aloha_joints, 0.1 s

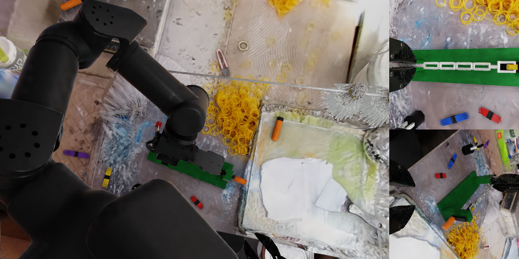R joints 29 -58 27 -91 -9 -28 31, 152 -194 110, 17 80 -58, 98 -21 0, 29. L joints -62 35 -106 -111 110 70 56, 180 153 122, -5 14 -99, -94 -35 0, 6. Camera 144 18 1229, 12 11 -99, 67 -74 0
[-1.087, 0.616, -1.853, -1.934, 1.917, 1.216, 0.972, 0.05, 0.514, -1.017, 0.475, -1.597, -0.158, -0.482, 0.539, 0.27]

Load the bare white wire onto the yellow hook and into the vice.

[-1.093, 0.625, -1.859, -1.942, 1.919, 1.216, 0.972, 0.00, 0.514, -1.017, 0.475, -1.597, -0.158, -0.482, 0.539, 0.28]
